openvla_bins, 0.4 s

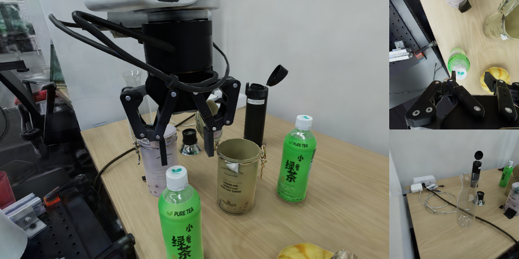R -11 31 300, 5 89 45, 97 -15 19, 60. Camera 394, -5 -89 -44

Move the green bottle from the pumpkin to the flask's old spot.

200 97 169 129 128 127 173
